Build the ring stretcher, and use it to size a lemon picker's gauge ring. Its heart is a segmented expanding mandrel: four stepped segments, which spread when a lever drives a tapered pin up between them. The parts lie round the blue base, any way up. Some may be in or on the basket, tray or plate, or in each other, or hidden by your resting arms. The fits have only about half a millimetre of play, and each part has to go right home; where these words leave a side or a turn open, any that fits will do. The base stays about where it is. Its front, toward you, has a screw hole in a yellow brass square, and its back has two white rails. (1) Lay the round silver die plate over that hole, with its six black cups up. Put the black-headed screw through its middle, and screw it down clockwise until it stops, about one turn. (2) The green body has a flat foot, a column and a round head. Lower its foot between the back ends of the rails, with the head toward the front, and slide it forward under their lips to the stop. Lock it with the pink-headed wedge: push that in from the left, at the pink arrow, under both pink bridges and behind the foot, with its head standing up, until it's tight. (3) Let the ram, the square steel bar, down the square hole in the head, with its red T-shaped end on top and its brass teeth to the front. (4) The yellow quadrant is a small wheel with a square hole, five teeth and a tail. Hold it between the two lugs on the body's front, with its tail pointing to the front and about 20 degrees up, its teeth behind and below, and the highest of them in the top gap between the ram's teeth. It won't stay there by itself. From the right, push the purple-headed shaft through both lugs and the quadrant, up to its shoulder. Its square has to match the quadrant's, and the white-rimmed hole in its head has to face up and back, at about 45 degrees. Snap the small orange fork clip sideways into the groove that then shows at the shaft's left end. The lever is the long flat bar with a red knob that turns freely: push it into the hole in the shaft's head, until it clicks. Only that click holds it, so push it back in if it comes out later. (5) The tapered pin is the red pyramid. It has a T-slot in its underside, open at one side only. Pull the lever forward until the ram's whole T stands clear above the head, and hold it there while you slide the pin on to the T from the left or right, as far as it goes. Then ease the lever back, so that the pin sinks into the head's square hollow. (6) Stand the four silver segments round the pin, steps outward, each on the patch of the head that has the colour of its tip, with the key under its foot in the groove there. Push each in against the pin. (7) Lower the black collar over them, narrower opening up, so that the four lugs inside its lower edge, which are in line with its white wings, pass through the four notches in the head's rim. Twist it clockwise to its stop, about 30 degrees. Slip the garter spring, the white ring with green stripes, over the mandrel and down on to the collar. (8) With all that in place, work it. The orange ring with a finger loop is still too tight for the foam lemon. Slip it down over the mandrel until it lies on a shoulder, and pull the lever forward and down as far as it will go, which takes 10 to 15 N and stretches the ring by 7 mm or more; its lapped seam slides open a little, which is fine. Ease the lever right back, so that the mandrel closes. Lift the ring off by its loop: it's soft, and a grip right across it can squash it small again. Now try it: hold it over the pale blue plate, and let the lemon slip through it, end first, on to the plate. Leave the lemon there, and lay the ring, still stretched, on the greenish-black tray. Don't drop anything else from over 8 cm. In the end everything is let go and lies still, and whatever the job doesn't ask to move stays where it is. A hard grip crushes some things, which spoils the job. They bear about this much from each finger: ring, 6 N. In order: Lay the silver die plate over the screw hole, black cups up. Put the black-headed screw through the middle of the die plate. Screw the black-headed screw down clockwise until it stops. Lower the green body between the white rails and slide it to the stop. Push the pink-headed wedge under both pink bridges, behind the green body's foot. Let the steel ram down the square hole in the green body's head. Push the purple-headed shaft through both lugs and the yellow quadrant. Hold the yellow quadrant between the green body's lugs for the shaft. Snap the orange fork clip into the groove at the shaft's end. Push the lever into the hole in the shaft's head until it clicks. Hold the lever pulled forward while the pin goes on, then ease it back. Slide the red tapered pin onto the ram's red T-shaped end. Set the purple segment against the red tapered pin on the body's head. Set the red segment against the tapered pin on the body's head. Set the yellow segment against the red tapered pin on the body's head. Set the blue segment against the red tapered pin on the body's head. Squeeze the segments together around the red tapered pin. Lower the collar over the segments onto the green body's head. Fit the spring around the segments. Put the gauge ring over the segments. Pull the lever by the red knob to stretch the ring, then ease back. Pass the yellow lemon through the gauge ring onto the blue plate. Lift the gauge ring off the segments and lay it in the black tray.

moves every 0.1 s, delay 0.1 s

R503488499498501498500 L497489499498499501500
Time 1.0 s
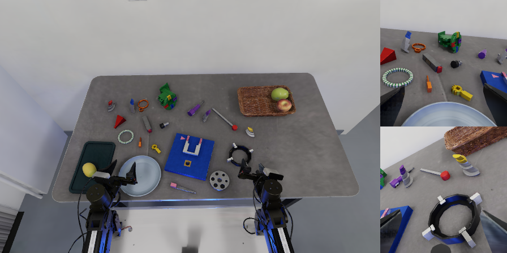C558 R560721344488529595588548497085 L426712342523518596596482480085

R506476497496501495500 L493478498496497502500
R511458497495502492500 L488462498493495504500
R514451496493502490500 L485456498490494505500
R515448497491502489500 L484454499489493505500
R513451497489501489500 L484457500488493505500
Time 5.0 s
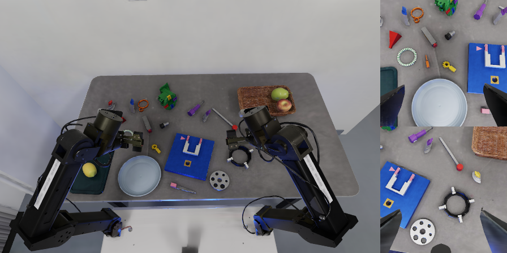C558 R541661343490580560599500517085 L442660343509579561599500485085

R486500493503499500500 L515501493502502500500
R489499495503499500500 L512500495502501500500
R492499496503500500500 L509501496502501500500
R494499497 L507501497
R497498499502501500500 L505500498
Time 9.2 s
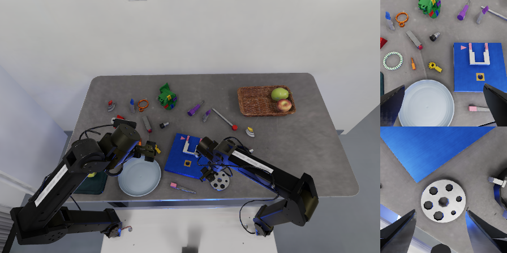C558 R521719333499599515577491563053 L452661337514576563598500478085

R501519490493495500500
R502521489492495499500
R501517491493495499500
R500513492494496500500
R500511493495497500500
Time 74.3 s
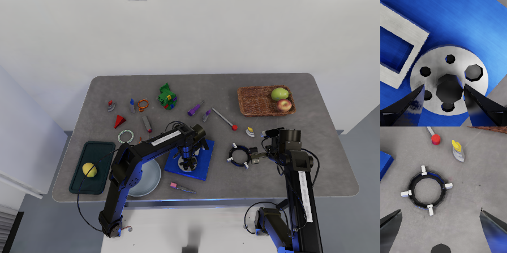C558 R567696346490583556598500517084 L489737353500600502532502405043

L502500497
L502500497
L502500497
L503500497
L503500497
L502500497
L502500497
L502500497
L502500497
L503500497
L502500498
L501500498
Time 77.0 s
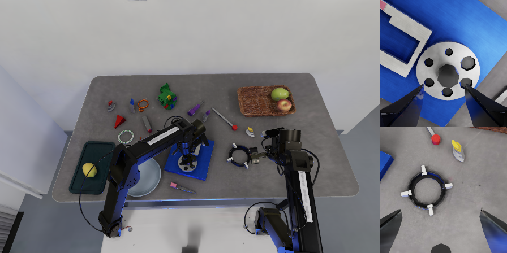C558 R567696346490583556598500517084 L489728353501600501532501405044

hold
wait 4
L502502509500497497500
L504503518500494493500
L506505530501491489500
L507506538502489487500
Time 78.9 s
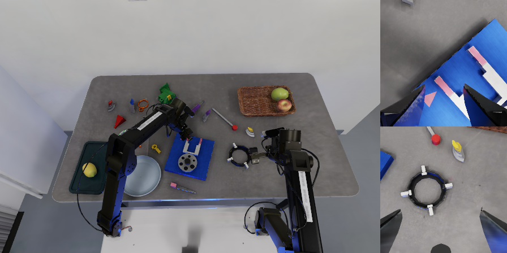C558 R567696346490583556598500517084 L490729387538591516558490419041

L492497538505493488494
L490497538506493488494
L489495539506493488500
L486494539506493489500
L485494537506494489500
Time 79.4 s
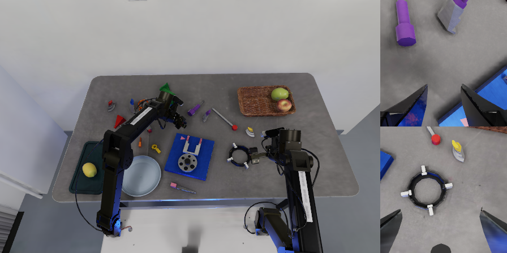C558 R567696346490583556598500517084 L484727403551581528565485426035

L483493537507494489500
L490496524505496493500
L488495523506496494500
L485493527507496492500
L479492533508495490500
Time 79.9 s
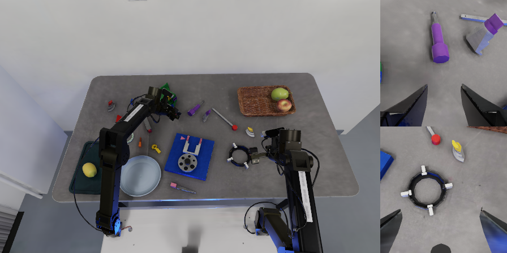C558 R567696346490583556598500517084 L477724416558571538568482429035

L483497524505496494500
L484495521505497494500
L484492522506498493500
L478492526507497493500
L479495522506496495500
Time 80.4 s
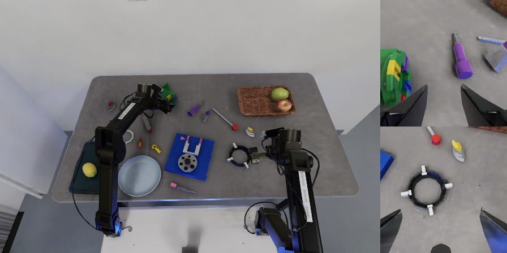C558 R567696346490583556598500517084 L468720426563561548570480432035

L485498516505498496500
L489500513505499496500
L489503512504499496500
L488503512504498497500
L490504509503499498500
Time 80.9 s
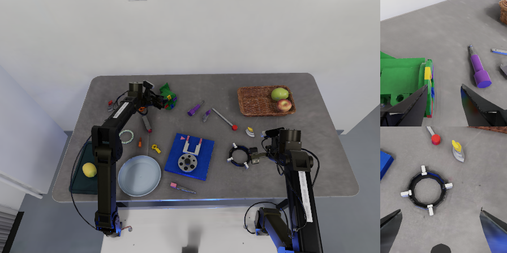C558 R567696346490583556598500517084 L461719433565554554572480433035

L493504507503499498500
L495504505
L496507505
L497509504
L497512504
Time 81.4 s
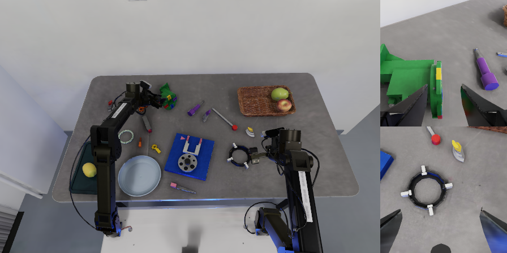C558 R567696346490583556598500517084 L458719435565551556572481433035

L497509503
L498506502
L498504502
L498504502
L498504502
L498504502
L499504502
L499504502
L499504502
L499504502
L499504502
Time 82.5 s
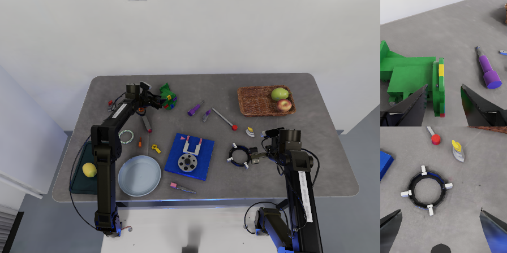C558 R567696346490583556598500517084 L458721435565551556572481433035

L499503502
L499503501
L499503501
L498502501
L499502502
L499502502
L499502501
L499501501
L499501502
L499501502
L499501501
L499501501
L499501501
L499501501
L499501501
L502505506501499499500
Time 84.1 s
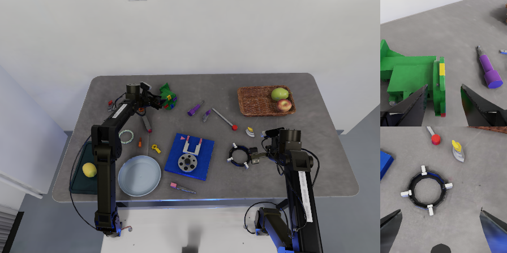C558 R567696346490583556598500517084 L458722435565551556572481433035

L506510511
L510513514
L511513514501499500500
L513510513
L513509513
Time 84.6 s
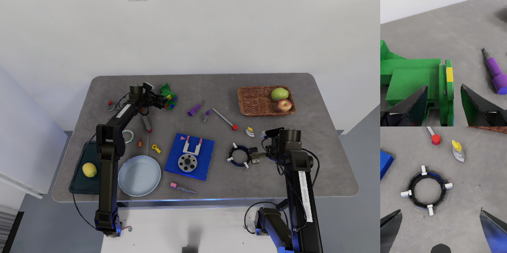C558 R567696346490583556598500517084 L461727440566549557572480434035

L510507510
L507507506
L503505503
L501503502
L499502501500499501464
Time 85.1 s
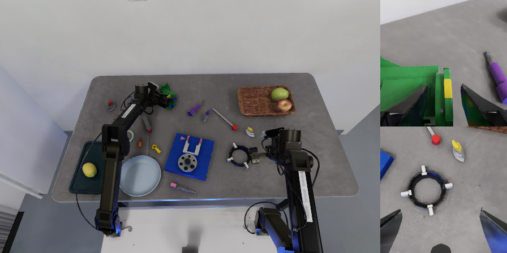C558 R567696346490583556598500517084 L465729443566549557572481433035

L499502501500499501464
L499502501499499501478
L500501500499499501485
L500502500499499501484
L500502500499499500484
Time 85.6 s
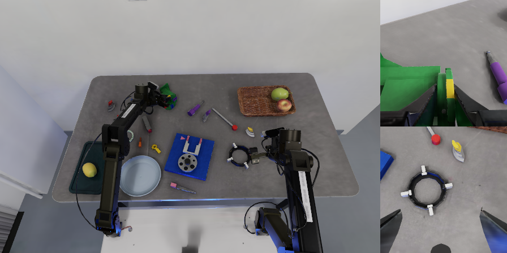C558 R567696346490583556598500517084 L465729444565549558572481434016

L499494500
L500487500
L500477500
L500468500
L501467501
L502469502505501500490
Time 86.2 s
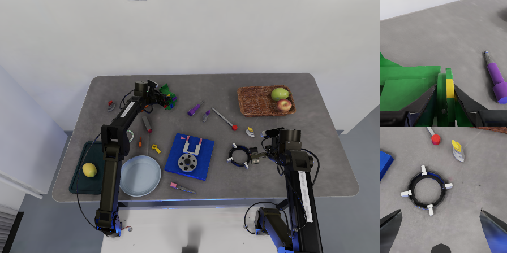C558 R567696346490583556598500517084 L464726443564553555573478436016

L502475503506501500490
L502480503506501500490
L502482504506500500490
L502481504506501500490
L501481504506501499490
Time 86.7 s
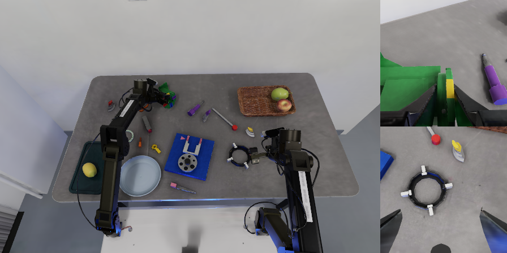C558 R567696346490583556598500517084 L464724442564553555574478436016

L502481504506501499490
L503481504506501499490
L503481504506501499490
L503481504506501499490
L503481504506501499490
L503481504506501499490
L502484503505501499490
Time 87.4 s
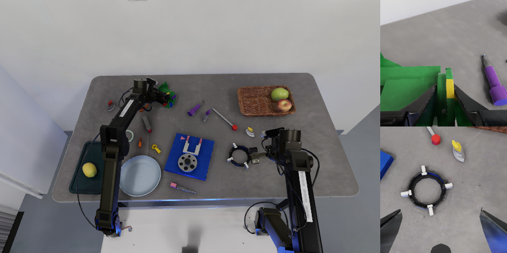C558 R567696346490583556598500517084 L464722443564553556574478436016

L501489502504501499490
L501495501
L501498500
hold
hold
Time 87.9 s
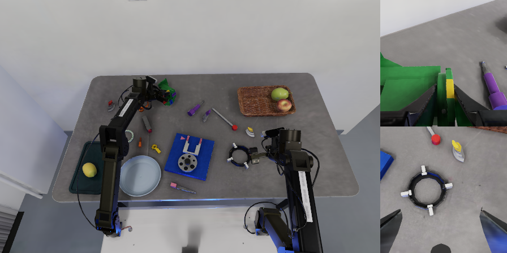C558 R567696346490583556598500517084 L464719444564550558573480435016

hold
L502499499
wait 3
R496505512502498501500 L506495496499498497490
R492509524504496502500 L512491491497495494490
R487513532507494502500 L517486487496493491490
R485514534508494503500 L518484486496492489490
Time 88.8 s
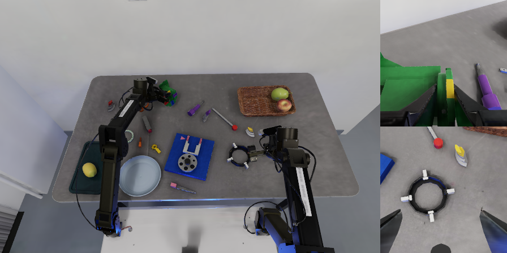C558 R565699350488581557598500521084 L467717441565549558574475438016

R484513535509494503500 L516484486496492489490
R481514534509494503500 L514485484495491488490
R479515532509493503500 L512486483495491488490
R480514529509494503500 L511486483496491488490
R478515526509493504500 L510486481496491487490
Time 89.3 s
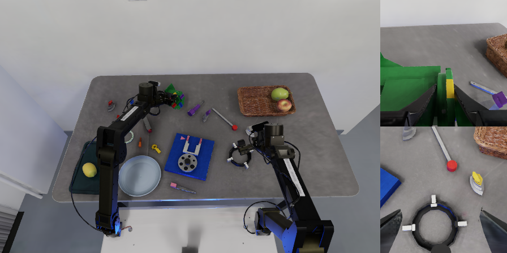C558 R557708364479574564595501531084 L476711431567541562574458447016

R475516525510493504500 L510486477495491486490
R477514521509493504500 L508487480495492488490
R475513518509493504500 L507486478495493487490
R472515516510492505500 L506487474495492485490
R476513512508493504500 L504490479496493487490
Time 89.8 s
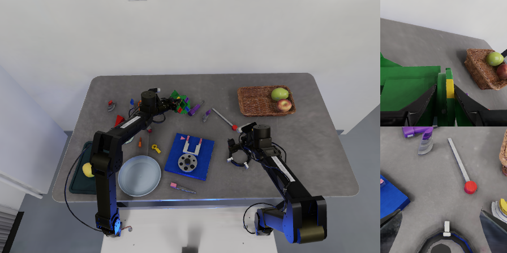C558 R546717373467565569591501542084 L481706419569533565568440458016

R476511509508493504500 L503489478496493487490
R472512507509492505500 L502489472495493485490
R476512504507493505500 L501490477495494487490
R476509500508493505500 L501489477496495487490
R474510498509493505500 L499490472495494485490
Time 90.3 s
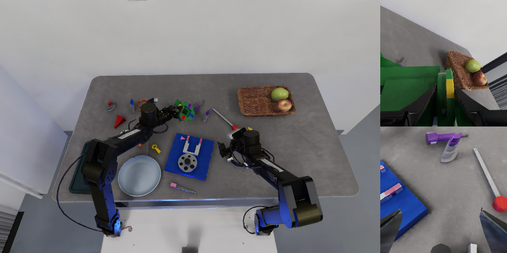C558 R534725375456555570585502552084 L484702405570525567557425468016

R477510497507493504500 L497492476495494487490
R477507494508493505500 L497492475495495486490
R475506489509492506500 L496492471495495484490
R479506489507493505500 L496494477495495487490
R479503487508493505500 L499496481495496485490
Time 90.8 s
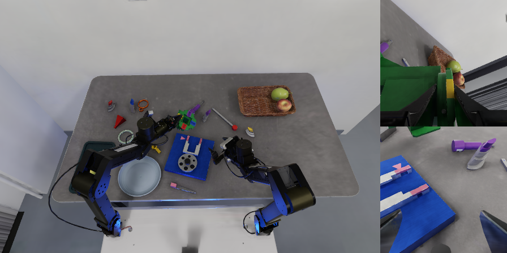C558 R523731371444545570578501562084 L484700390571516568541412477016

R477503482509491506500 L501500481494496482490
R484502486506493505500 L500501488495496487490
R490497492505496504500 L503500490495496486490
R493498493504497503500 L504502488494496483490
R495501494 L502503493495497487490
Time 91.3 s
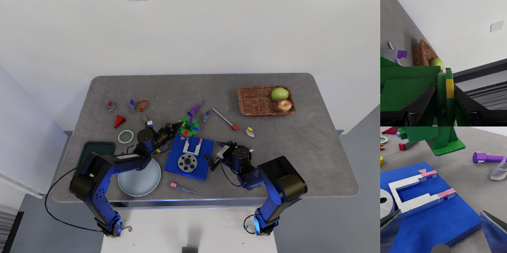C558 R516732366435534568572499570084 L486700382572506569522404485016

R498500497 L501503492495498488490
L500502492495497487490
R499501498 L500504491494497487490
R499502499 L499502495496498491490
R499502499 L497503499498498494490
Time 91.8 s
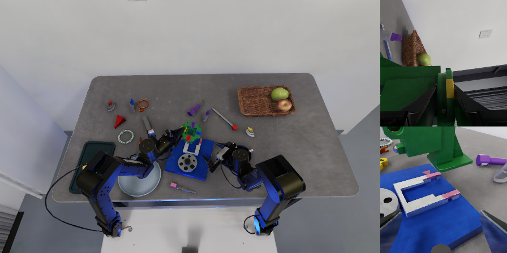C558 R516732365433533567571499571084 L488702376573498568505400493016

L497505500498497495490
L497508499497498495490
L497508499497498495490
L497505500498498496490
L497505501499497498490
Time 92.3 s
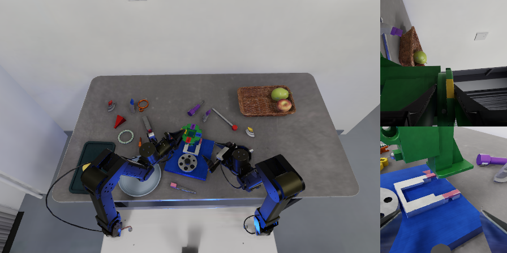C558 R516732365433533567571499571084 L488704375573495569498400495016

L497506502499497498490
L497506502499497499490
L497504502499497499490
L497501503
L497502503
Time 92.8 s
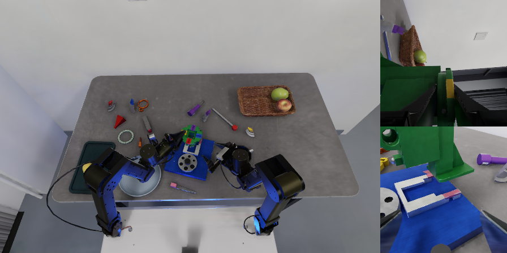C558 R515732365433533567571500571084 L488705374573494568497400495016

L497503503
L497502503
L496501503
L496502503
L497501503
L497501502
L497502502
L497501503
L496501503
L497502503
L497502503
L497501503
L496502503
L496502503
L497501502
L497502502
L497502503
L497502503
L497502503
L496502503
L496502503
L497504503498497500490
L497507503498497500490
L497510504497496501490
L497511504497496501490
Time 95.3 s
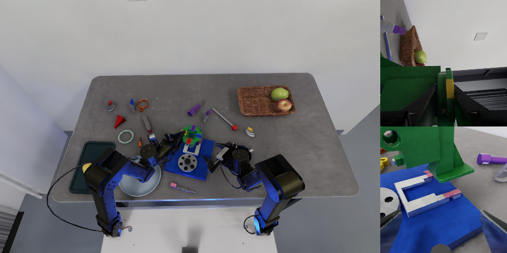C558 R515732365433533567571500571084 L488706374572495569497400496016

L497510504497496501490
L497510504497496501490
L497509504498497501490
L497507503498497500490
L497505503499497500490
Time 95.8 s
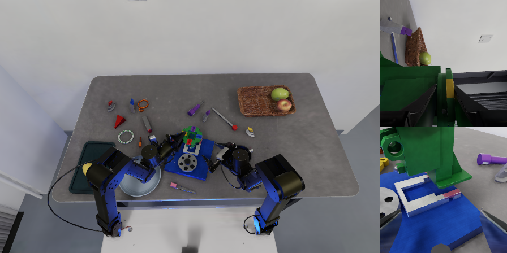C558 R515732365433533567571500571084 L489709375571498570498400498016

L497502503499497500490
L497502503
L497502503
L497502503
L497502503
L497502503
L498502502
L498501501
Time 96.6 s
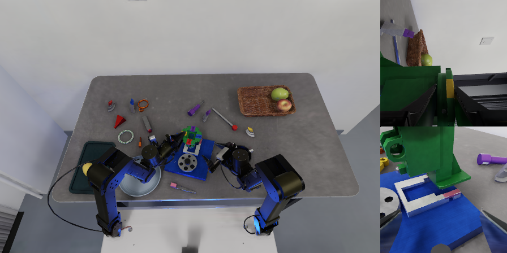C558 R515732365433533567571500571084 L488709375570498571499400498016

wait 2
L500502499
L501502499
L501502499
L501502499
hold
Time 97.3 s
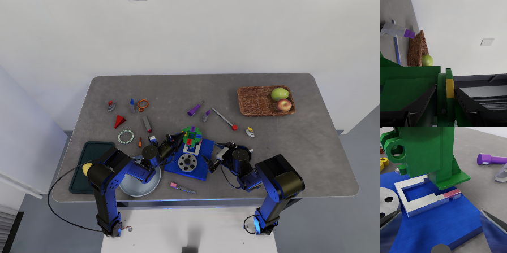C558 R515732365433533567571500571084 L488710375570498572499400499016

hold
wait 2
L500502500500501500490
L501503500
L501505500
L501506499499501500490
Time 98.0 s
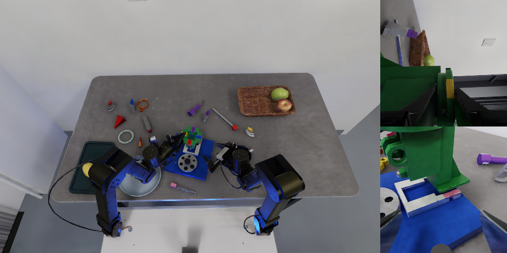C558 R515732365433533567571500571084 L488711375570499572499400500016

L501506499
L501507498501502500490
L500505498
L500503498
hold
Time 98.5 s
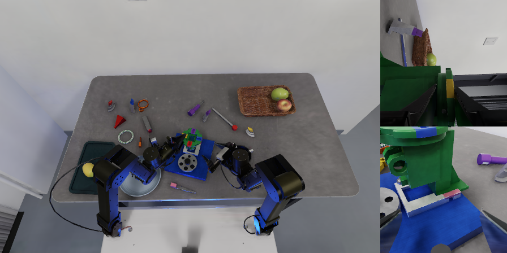C558 R515732365433533567571500571084 L489714375570499571499400500016

hold
hold
hold
L499501496
L499501494
L499501492
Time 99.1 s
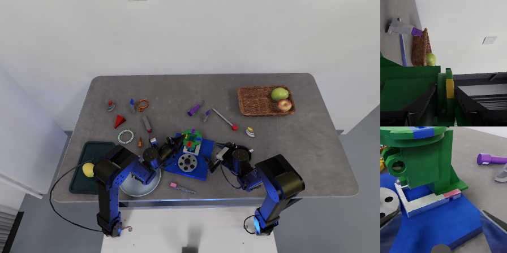C558 R515732365433533567571500571084 L488714374570498571499400499016

L498501492
L498501494
L498501494
L498501493
L498500494
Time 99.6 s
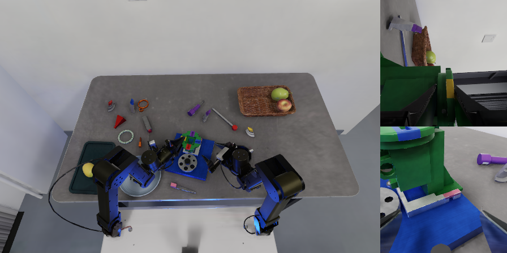C558 R515732365433533567571500571084 L487714371571498570499400498016

L498500494
L498501494
L498501494
L498500494
L497500493
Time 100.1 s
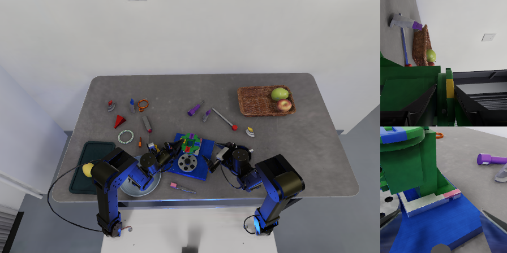C558 R515732365433533567571500571084 L487714368571498571499400499016

L498500494
L498500494
L498501493
L497500494
L498501494
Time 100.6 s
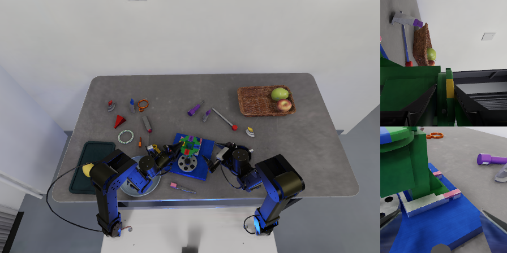C558 R515732365433533567571500571084 L486714365571498571499400499016

L500500500
hold
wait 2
L500500496
L500501494
L499501492
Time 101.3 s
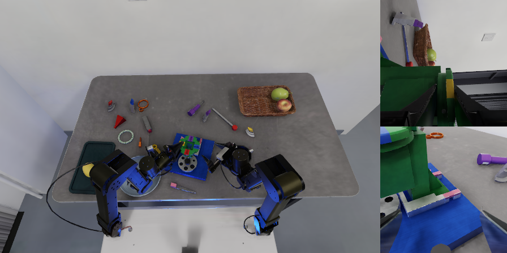C558 R515732365433533567571500571084 L486714365570499571499400499016

L498502490499501500490
L500500500500500500490
L500500500
L499502498
L500502497
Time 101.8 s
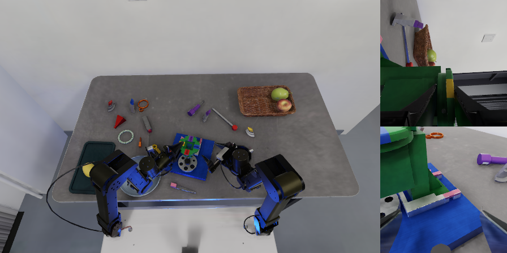C558 R515732365433533567571500571084 L486714365570499572499400499016

L500502497
L500502497
L501502496499502500490
L502501495498503500490
L503501493498504499490
L505501490497506499490
L504500490498505499490
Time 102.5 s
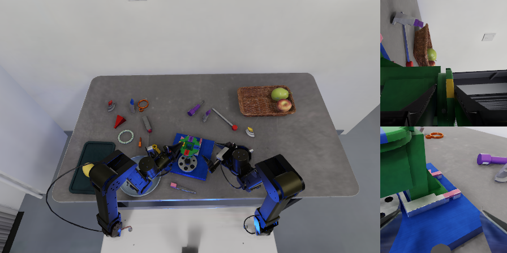C558 R515732365433533567571500571084 L486714364570499571499400499016

L504501489498506499490
L505500488498505499490
L505500487498505499490
L506502486498506499490
L506503485497507499490
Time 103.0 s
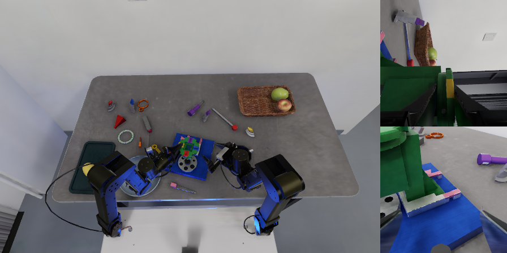C558 R515732365433533567571500571084 L485714363570500571499400500016

L506504485497507499490
L507504485497508499490
L507503486497508499490
L507502486497508499490
L507503486497508499490
L507503485497508499490
L507503486497508499490
L508502486497508499490
L508502486497508499490
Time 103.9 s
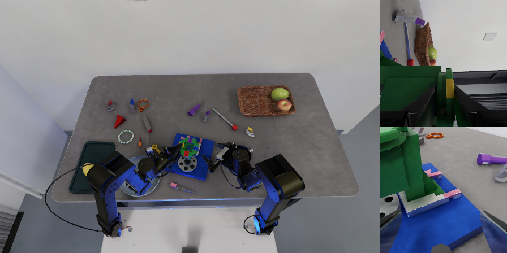C558 R515732365433533567571500571084 L485714363571500571500400501016

L507503485497508499490
L507504485498508499490
L507503485498508499490
L506502489498506499490
L504501491498504499490
